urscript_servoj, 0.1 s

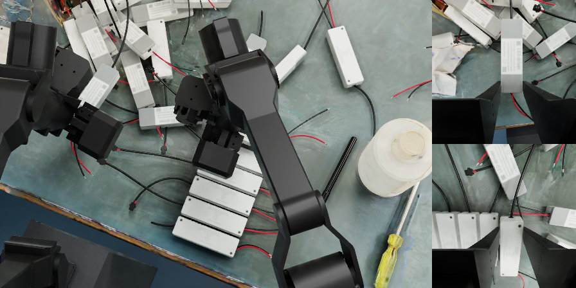R joints 40 123 101 -63 -5 -52, 325 59 53, 1 12 -99, 100 4 2, 27. L joints 15 72 52 -56 6 22, 242 275 96, 26 -4 -97, -13 -99 1, 27. Camera 83 -21 997, 21 9 -97, 37 -93 0
servoj([0.6957, 2.1503, 1.7672, -1.1023, -0.0852, -0.9128]) # right
rq_move(175) # right
servoj([0.2619, 1.2629, 0.8997, -0.9699, 0.1074, 0.3781]) # left
rq_move(174) # left

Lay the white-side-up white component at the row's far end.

servoj([0.6914, 2.1545, 1.7316, -1.0656, -0.0910, -0.9087]) # right
rq_move(206) # right
servoj([0.1458, 1.2573, 0.8960, -0.9420, 0.0086, 0.0002]) # left
rq_move(196) # left
